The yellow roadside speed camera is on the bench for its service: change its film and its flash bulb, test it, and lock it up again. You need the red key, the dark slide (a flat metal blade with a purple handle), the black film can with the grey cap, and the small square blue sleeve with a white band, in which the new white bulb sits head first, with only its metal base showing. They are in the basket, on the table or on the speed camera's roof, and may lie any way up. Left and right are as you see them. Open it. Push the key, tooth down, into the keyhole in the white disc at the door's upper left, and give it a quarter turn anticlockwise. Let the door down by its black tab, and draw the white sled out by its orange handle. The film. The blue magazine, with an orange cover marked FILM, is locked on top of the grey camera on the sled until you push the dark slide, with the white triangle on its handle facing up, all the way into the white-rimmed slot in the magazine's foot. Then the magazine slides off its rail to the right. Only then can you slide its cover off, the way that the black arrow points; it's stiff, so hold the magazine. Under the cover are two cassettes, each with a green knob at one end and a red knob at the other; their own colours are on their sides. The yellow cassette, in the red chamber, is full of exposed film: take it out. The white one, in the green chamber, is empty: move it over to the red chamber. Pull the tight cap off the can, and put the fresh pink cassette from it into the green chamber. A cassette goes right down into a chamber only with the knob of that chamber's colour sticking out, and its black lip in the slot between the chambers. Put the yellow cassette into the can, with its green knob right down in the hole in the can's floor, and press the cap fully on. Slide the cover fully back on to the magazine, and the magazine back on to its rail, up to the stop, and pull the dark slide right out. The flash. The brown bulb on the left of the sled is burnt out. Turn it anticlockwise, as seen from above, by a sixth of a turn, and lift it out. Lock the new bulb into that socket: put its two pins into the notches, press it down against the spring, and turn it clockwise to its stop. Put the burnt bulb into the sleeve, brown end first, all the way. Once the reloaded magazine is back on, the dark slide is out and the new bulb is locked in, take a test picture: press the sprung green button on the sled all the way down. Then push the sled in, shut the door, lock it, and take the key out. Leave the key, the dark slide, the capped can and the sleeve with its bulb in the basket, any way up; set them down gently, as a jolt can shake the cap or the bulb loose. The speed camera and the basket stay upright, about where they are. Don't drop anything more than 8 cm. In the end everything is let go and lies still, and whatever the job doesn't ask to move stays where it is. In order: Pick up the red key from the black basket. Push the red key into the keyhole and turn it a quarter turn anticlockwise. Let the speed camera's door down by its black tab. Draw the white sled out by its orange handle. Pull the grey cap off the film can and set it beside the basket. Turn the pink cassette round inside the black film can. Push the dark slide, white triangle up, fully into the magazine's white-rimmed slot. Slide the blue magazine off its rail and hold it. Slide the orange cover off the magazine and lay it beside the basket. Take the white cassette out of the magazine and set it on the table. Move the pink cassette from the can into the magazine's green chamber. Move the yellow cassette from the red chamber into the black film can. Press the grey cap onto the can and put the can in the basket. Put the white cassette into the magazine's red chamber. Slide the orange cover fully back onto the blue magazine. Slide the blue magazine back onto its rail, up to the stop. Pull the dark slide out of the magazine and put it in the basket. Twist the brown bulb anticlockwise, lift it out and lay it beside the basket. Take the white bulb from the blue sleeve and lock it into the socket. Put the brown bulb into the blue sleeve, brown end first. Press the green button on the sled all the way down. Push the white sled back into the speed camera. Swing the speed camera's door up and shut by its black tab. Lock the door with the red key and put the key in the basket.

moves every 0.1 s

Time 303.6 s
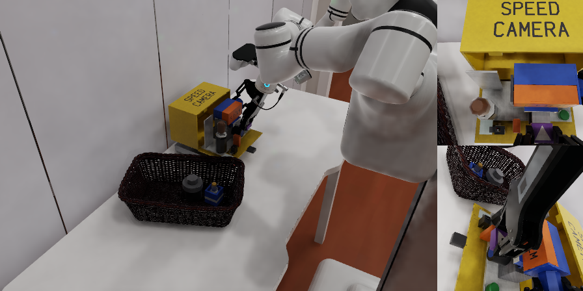C535 R513647515419553474441429538028e594551537 L520654496471594520554498584030e526568430

R499500498 L518500488
R499500498 L523500485
R499500498 L523499481e495493499
R499500498 L522497479e494490500
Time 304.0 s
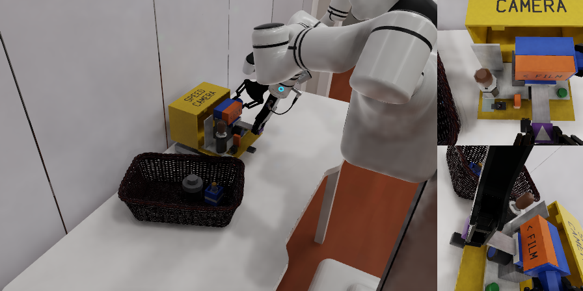C535 R513647515419553474441429538028e594551537 L529654491471594521554498584030e525568429

R499500498 L509491473500500502490
R499500498 L497487468500500504490
R499500498 L490486466500500504490
R499500498 L487486468500501503490
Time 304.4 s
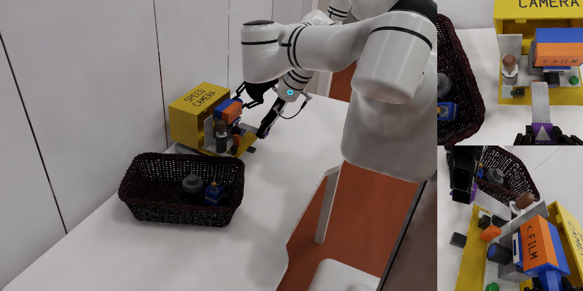C535 R513647515419553474441429538028e594551537 L530648477468592522555499584030e518565425

R499500498 L484487468500502503490e478487483
R499500498 L482487468500501503490e478485481
R499500498 L479488469499503501490
R499500498 L476490470498505500490
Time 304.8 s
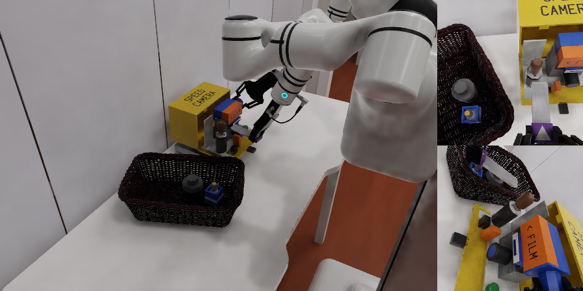C535 R513647515419553474441429538028e594551537 L524643465467591523559501580030e509560416

R499500498 L474491470498505500490
R499500498 L472493474498507499490
R499500498 L469495477497509499490
R499500498 L467495478497508498490
